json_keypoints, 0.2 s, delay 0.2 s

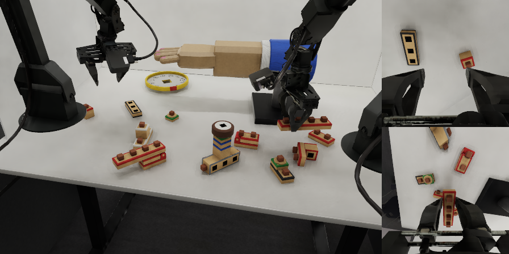R 238 -185 100, -1 -1 -100, 96 28 -1, 31. L 298 326 148, 20 23 -95, -64 76 5, 56. Camera -451 -73 476, 84 17 -52, 20 -98 0
{"right": {"points": [238.4, -184.5, 219.8, 213.3, -192.7, 100.0, 262.0, -178.3, 99.6]}, "left": {"points": [274.2, 299.0, 262.6, 273.7, 355.2, 150.0, 322.3, 297.5, 146.4]}}

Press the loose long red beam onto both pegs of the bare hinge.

{"right": {"points": [254.8, -85.3, 202.4, 245.2, -85.1, 82.3, 265.2, -85.7, 82.4]}, "left": {"points": [306.0, 408.0, 201.5, 274.5, 430.0, 81.6, 339.4, 390.1, 81.4]}}
